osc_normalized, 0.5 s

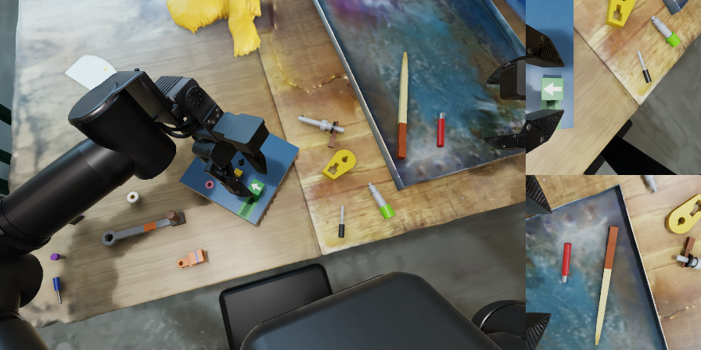R 349 -460 207, 34 -2 -94, 90 -27 33, 103. L 349 12 126, -37 -36 -86, -71 70 2, 50. Camera 170 38 709, 31 -8 -95, -25 -97 0

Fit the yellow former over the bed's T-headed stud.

[0.258, 0.769, -0.537, -0.219, 0.322, 0.883, -1.00, 0.000, 0.000, 0.000, 0.000, 0.000, 0.000, 0.00]
